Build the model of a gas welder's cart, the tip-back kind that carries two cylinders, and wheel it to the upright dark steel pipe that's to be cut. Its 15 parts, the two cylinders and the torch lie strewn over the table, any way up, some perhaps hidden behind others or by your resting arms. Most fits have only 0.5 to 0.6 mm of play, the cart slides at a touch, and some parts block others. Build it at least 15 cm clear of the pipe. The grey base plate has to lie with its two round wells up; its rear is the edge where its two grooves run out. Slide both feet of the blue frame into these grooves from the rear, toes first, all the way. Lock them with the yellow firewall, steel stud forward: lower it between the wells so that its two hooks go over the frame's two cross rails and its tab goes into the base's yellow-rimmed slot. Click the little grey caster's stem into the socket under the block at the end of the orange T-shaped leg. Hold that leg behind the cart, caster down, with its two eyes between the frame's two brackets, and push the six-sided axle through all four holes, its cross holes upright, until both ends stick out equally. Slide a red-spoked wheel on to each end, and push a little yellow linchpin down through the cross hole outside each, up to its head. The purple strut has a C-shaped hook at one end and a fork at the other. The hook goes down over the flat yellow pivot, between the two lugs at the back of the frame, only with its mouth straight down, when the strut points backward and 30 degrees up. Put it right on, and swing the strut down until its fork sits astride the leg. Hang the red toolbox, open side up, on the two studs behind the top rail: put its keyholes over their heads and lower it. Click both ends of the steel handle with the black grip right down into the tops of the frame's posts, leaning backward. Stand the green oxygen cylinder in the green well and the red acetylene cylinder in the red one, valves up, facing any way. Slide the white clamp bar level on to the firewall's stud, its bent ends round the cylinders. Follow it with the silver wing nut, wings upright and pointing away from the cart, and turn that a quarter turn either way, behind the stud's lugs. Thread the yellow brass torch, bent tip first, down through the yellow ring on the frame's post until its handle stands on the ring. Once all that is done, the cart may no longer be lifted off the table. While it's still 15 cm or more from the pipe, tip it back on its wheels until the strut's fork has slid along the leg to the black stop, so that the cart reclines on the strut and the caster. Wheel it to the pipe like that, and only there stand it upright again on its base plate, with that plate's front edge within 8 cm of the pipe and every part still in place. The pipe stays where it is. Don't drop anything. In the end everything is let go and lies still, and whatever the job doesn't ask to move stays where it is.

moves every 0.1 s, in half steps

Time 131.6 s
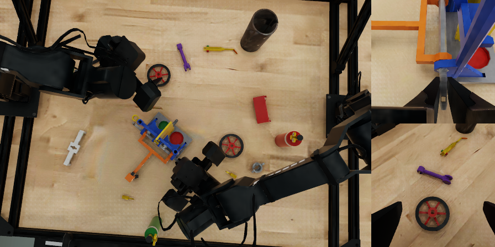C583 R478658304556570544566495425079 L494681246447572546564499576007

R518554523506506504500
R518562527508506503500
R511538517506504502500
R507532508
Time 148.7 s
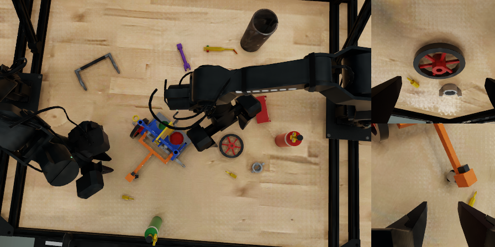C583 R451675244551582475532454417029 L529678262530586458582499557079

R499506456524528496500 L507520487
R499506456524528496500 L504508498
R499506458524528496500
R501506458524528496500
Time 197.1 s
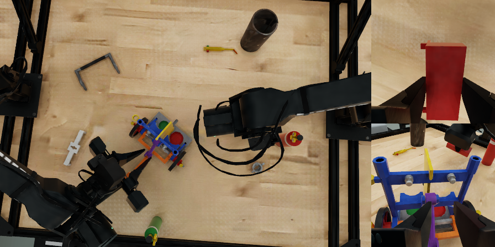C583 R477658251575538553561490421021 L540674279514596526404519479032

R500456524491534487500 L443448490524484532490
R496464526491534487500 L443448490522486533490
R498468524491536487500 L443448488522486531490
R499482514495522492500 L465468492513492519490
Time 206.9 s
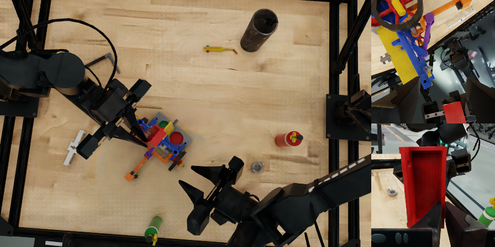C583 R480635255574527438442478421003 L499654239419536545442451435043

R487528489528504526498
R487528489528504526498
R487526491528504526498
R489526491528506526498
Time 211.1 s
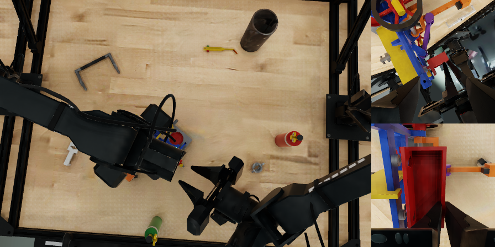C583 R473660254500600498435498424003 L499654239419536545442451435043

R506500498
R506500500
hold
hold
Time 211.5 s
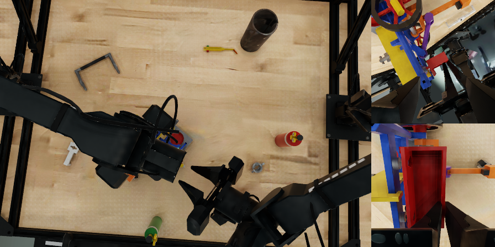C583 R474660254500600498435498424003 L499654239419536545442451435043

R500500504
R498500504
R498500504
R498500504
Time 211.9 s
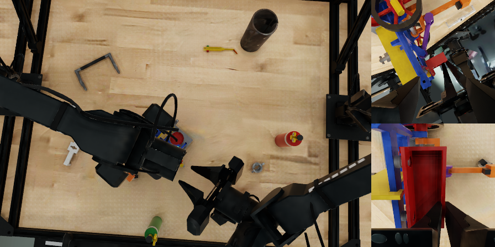C583 R473660255500600498435498424003 L499654239419536545442451435043

R502500504
R506500506
R504500504
hold
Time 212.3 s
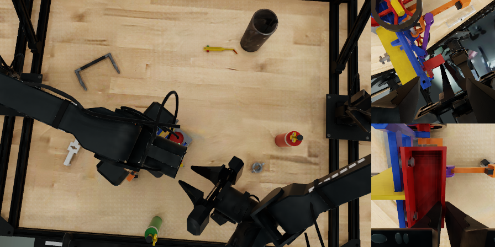C583 R474660255500600498435498424003 L499654239419536545442451435043

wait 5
R502504500
R500508500500500498498
R500506500
R500506500
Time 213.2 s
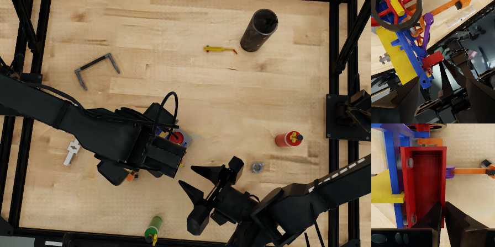C583 R474662255501600498435499424003 L499654239419536545442451435043

R500508500
R500510500
R500506500
hold
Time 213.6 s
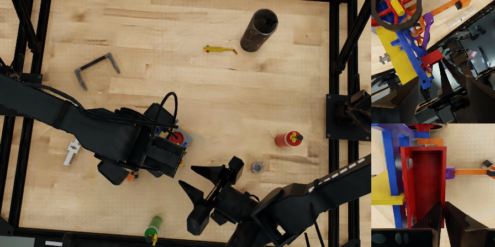C583 R474662255501600498435499424003 L499654239419536545442451435043

hold
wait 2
R500502500502500500514
R500502500500500500513
R500500500500500500510
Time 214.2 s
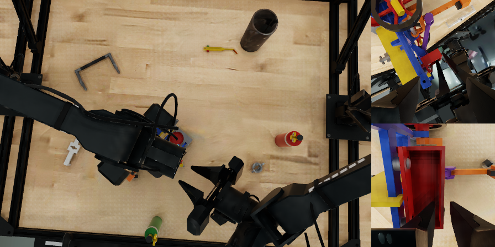C583 R474663255501600498435499424014 L499654239419536545442451435043

hold
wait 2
R500476500
R500454500
R485434515498492498515
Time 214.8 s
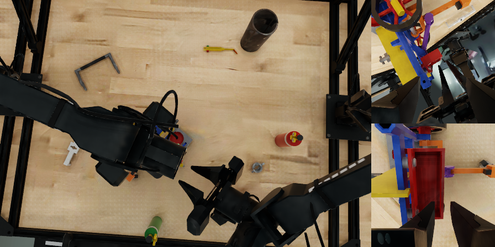C583 R474658255501600498435499424014 L499654239419536545442451435043

R472426528498484498515
R465450544498474500509
R460478557498468500500
R465494548500474500500
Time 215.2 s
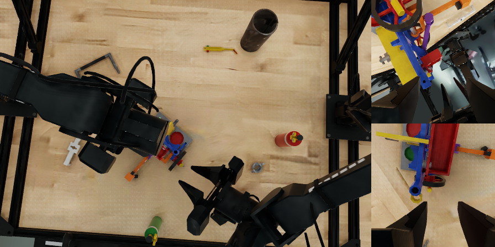C583 R468648264502600498448499415029 L499654239419536545442451435043

R471504548500474500500
R470514556498472500500
R472518554498474500500
R475520552498474500500
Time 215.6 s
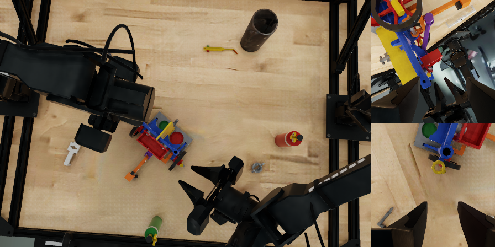C583 R462650275503600498466499406029 L499654239419536545442451435043

R476526556498472500500
R478528558498472500500
R478530556498474500500
R476534556498474502500
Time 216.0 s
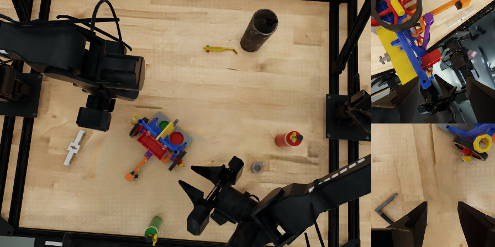C583 R458655285503600497482498402029 L499654239419536545442451435043

R476534558498474502500
R478532558498472500500
R476536558498472502500
R476534556498474502500
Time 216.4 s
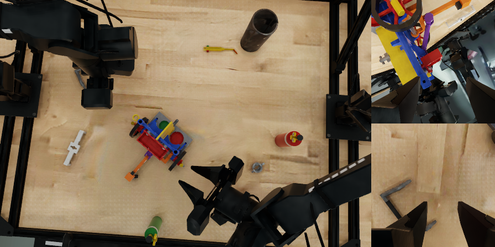C583 R453661297503600496502496400029 L499654239419536545442451435043

R474532556498474502500
R472532558498472500500
R473532552498472500500
R469530552498472500500
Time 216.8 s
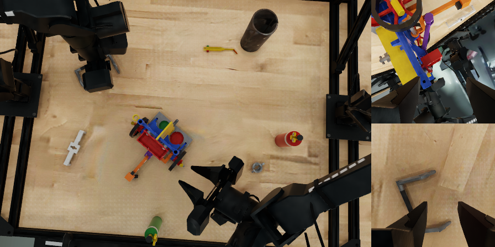C583 R447668310503600496523495403029 L499654239419536545442451435043

R467528552498472500500
R469526548496474500500
R475522540496478500500
R478518532498480500500
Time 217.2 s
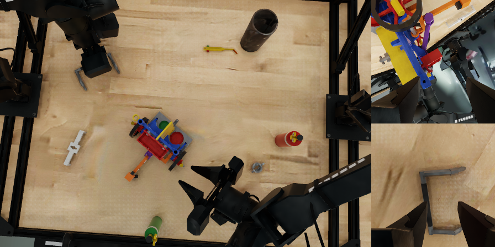C583 R441673319504600494539493408029 L499654239419536545442451435043

R480516525498484500500
R483514519498486500500
R487510515500490500500
R493512509
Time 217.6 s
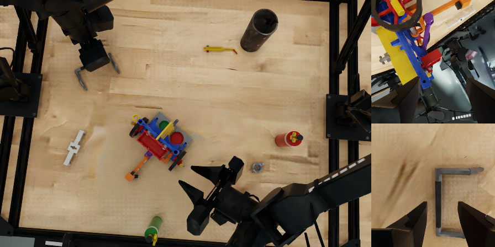C583 R438676323505600494547492412029 L499654239419536545442451435043

R498514504
R500514500
R500512498
R500512500
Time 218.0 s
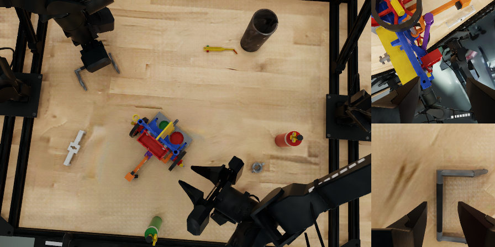C583 R438678323505600494547492412029 L499654239419536545442451435043

R498510500
R498510500
R500508500
R500504500
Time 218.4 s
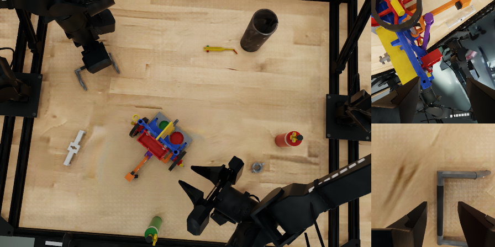C583 R438680323505600494547492412029 L499654239419536545442451435043

hold
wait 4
R500516500
R502528498
R500528498
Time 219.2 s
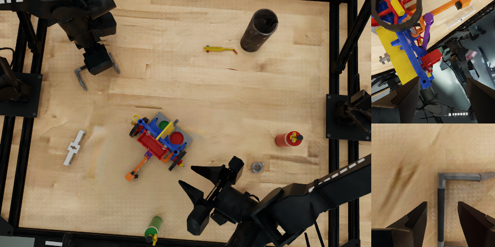C583 R438682323505600494547492412029 L499654239419536545442451435043

R502522498
R502520498
R500518500
R500516500
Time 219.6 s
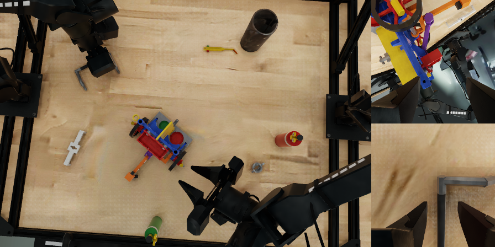C583 R438686322505600494547492412029 L499654239419536545442451435043

R500510500
R500508498
R500508498
R500510500
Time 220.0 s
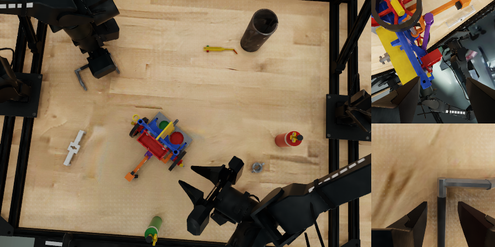C583 R438688322505600494547492412029 L499654239419536545442451435043

R500510500
R498508500
R498506500500498500471
R500502500500500500471
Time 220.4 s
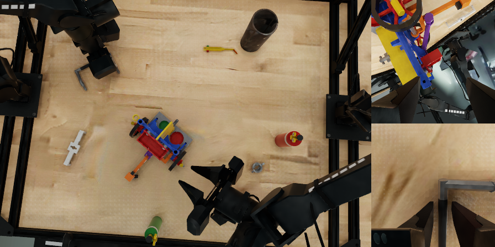C583 R438690322505600494547492412013 L499654239419536545442451435043

R500500498498500500484
R500500500500500500492
R500500500500500500492
R498500500500500502492
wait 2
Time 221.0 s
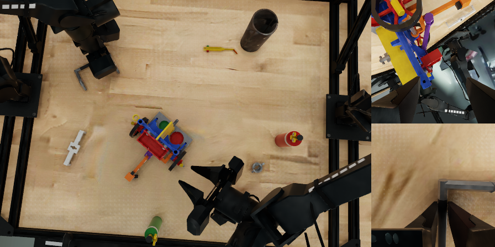C583 R438690322504600494548492412009 L499654239419536545442451435043

hold
hold
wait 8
R506484500498496500492 L501492520490510505482
R510466497496492500492 L503486542481520509482
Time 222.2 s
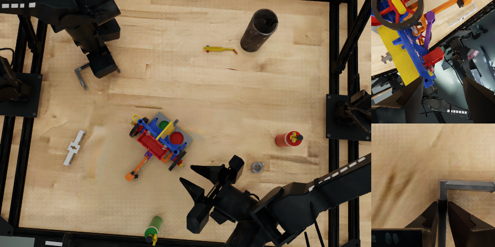C583 R439688322504600494549492413009 L499653241420537547440448439032

R526468494492478499492 L504482556475528514489
R538480491488466499492 L506482556475528514500
R548488493486460501492 L506484554475528514500
R547490491486462501492 L506488554475528514500
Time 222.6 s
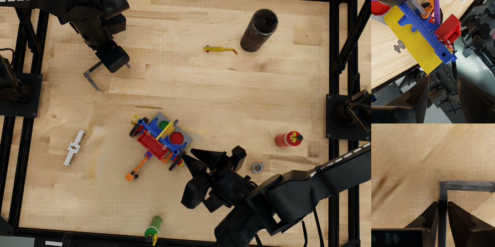C583 R445684321505599488565488425009 L500650251426538555436435459026

R547492491486462501492 L506492554475530514500
R547492491486462503492 L506494554475530512500
R549492491484462503492 L507496552475530512500
R549492491484462503492 L507500550475530512500
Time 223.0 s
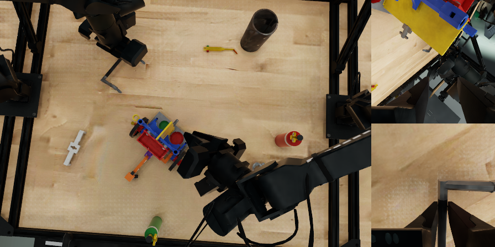C583 R454683320507598481583484446009 L501649262435543563436425485026

R549494489484462505492 L507504546477530514500
R549496491486462505492 L507504544477530512500
R552494493486462505492 L507506542477530512500
R554494492486462505492 L507506540477530512500
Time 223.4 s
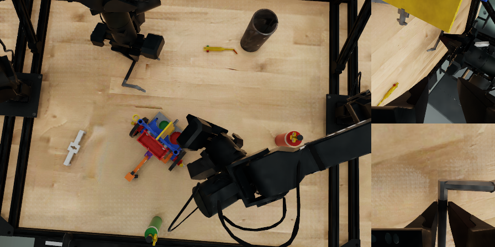C583 R464683318509596474594483471009 L502649271446548569442419511026

R554494494484462505492 L507510538479530513500
R554496494484462505492 L506508536477532514500
R556494494486462505492 L506508534477532514500
R556492496486460505492 L506506532477532514500
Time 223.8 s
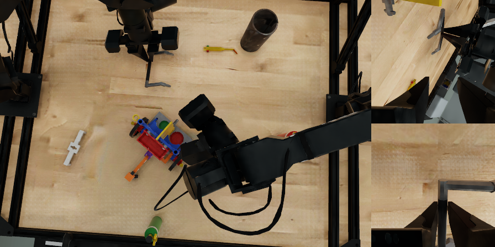C583 R476682318513594468599487503009 L504651279458555572456418538026

R556492496484462505492 L506508530479530513500
R556492498484462505492 L506506528479530513500
R556490500484462505492 L508506528479532513500
R556486498486462503492 L508504528479532513500
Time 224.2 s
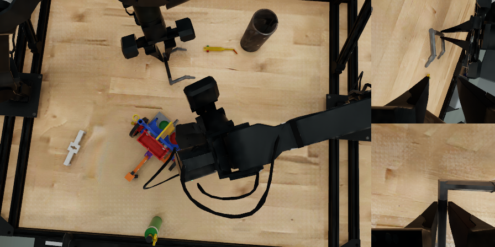C583 R486681317519591463595493530009 L505652285469562572475422557026

R556482496484462503492 L508504526481532513500
R554480496482464505492 L506506526481532513500
R551472489480464505492 L506504526481532515500
R547466483480464505492 L506506524481532513500
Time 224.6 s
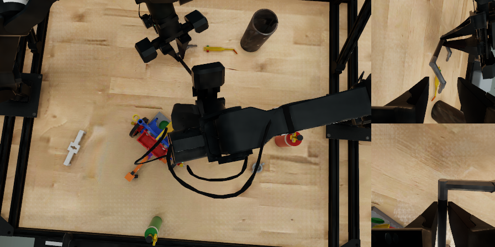C583 R496677316525588459584501554009 L507653291478569569496429570026

R529476488488478503492 L503504514489520509500
R517476483490488503492 L501506512492514507500
R510474477490490505492 L501506514492512505500
R510472475490490505492 L501506514490514507500
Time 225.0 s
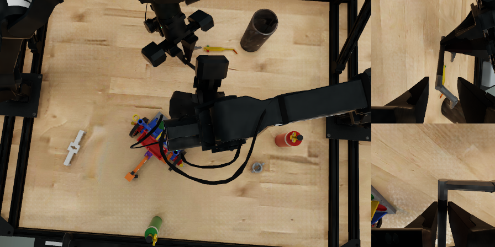C583 R500673312526586456577509563009 L507654294483572567508433574026

R509476479490490503492 L501504512492512507500
R505484488494494500492 L501506508496508504500
R503488488496496500492 L499508508
R501488488496498500492 L496510506
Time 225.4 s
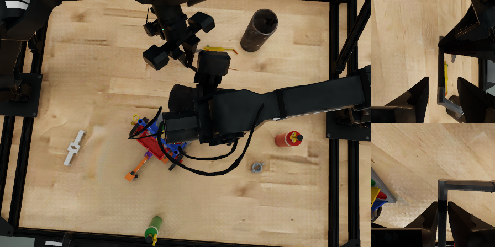C583 R501670309527584454575512566009 L507655296484573566513435575026

R501488488 L499510508
R501488492496498502492 L499508508
R499490492 L498508506
R499490492 L498508506
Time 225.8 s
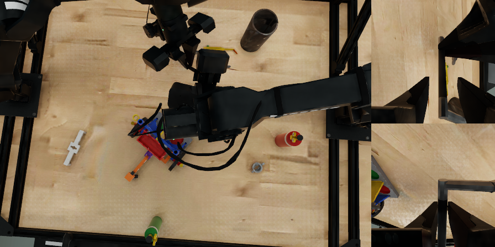C583 R501668308526584452574514566009 L507656297484573566514435575026

R499494490498500500492 L498508506
R500494494 L498506504
R500496496
R500496498
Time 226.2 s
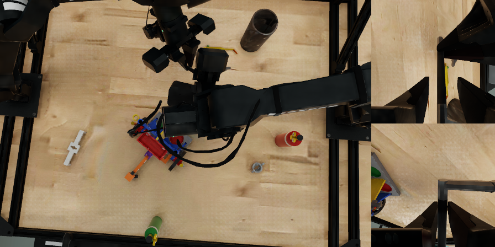C583 R501667307527583452574515566009 L507657298484573566514435575026

R500498498
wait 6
L497510508
L495518514
L495518516
L497514514
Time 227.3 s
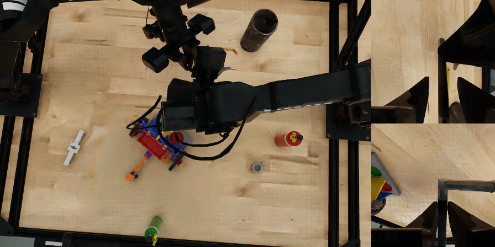C583 R501667307527583452574515566009 L506660300484574566514435575026

L499508508
L498508506
L496506506
L496508506
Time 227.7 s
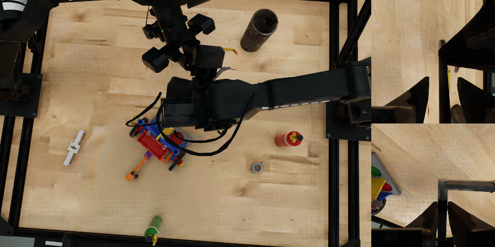C583 R501667307527583452574515566009 L505662301484574566514436575026

L498506506
L498508506
L499508508
L498506504500500498474
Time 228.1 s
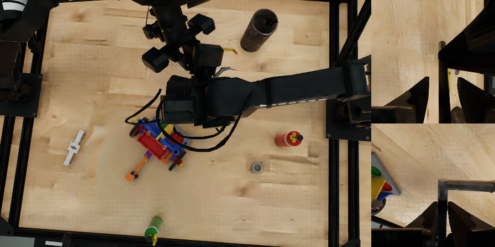C583 R501667307527583452574515566009 L505663303484574566513436575026

L500502502500500498474
L500500498500500500486
L500498500500500500492
L500500500500500500492
L500498500500500500492
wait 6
R500500500500500500514
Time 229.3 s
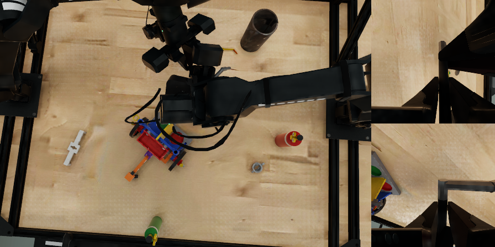C583 R501667307527583452574515566010 L505663303485574566513435575009

R502498502500500500513
R500500500500500500510
hold
hold
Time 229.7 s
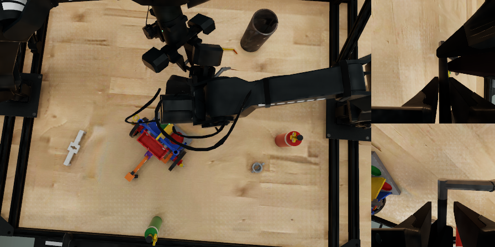C583 R501667307527583452574515566021 L505664303485574566513436575009

hold
R495484510
R489470519
R479454513504504496500
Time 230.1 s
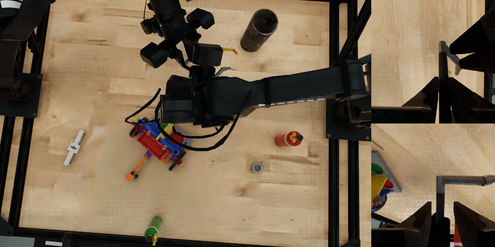C583 R499663309527583452574514566021 L505664303485574566513436575009

R468446502507510491500
R463446480513516485500
R460452467517518483500
R470470470513514487500
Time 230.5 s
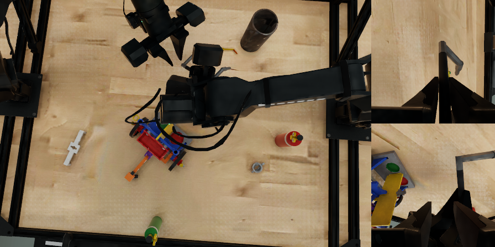C583 R493652305530584456581502559021 L505664303485574566513436575009

R470468472513512485500 L499488486499502508492
R464464468515514483500 L502474474495504514492
R468466470513512485500 L502474476495504514492
R464462466515514485500 L492464468493506520492
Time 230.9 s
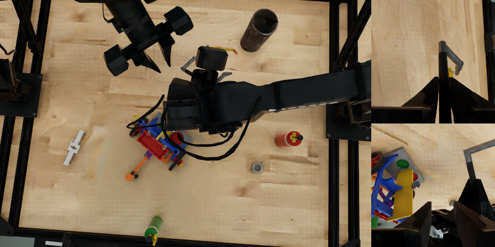C583 R486645299536584460585488551021 L505659299480574564520439577009

R457454461519516481500 L481454453490508531492
R451444451520520477500 L470444442489508539492
R451444451520520475500 L466446442489508539492
R451448453520520477500 L462450440490510537492
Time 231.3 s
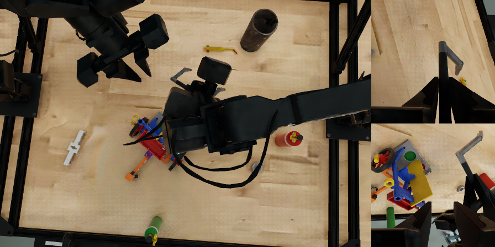C583 R477634290544583466588468536021 L499649288466572560538452579009

R451448453520518477500 L460452441490510537492
R453450455520518477500 L458458443492510535492
R455454459519516479500 L458466447492510533492
R470468470513512485500 L469476462494506524492
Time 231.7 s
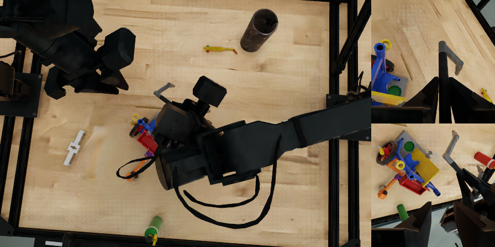C583 R469624281553580471585451520021 L491642276454566559552466578009

R472472472511512485500 L469476462494506524492
R466468470513512485500 L463474454494508528492
R474472476511510487500 L471478464494506524492
R481478481507506489500 L471478462494506524492
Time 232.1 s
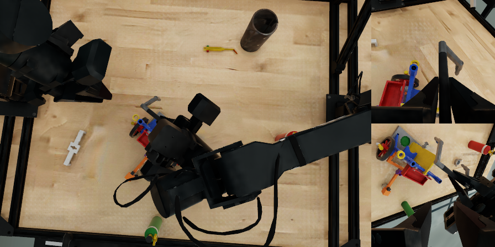C583 R464619276558577473581443510021 L486638269446560559559478577009

R483484485505506492500 L467478458492506525492
R485488487506506494500 L471480462494504522492
R494494496 L478486469493504520492
L480488473493504518492
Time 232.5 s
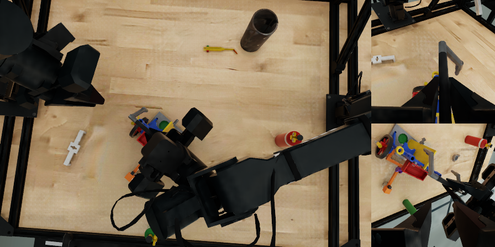C583 R461616274560575473579439505021 L480635261439554558564491576009

L482488473493502517492
L485492481495502514492
L489494489497502510492
L496502494
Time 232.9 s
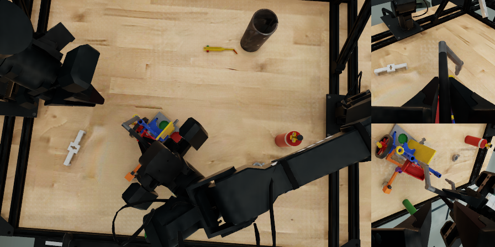C583 R461616274560575473579439505021 L478633258435550557566499575009

L498510498
L500514500
L500510502
L500508500
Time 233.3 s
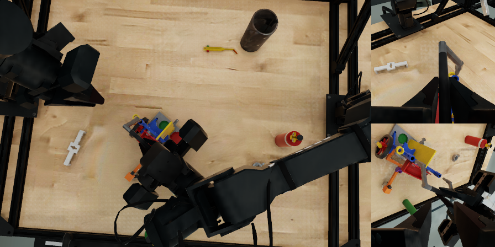C583 R461616274560575473579439505021 L477636257435550557565499576009

L498508500
L500510500
L500506500
hold
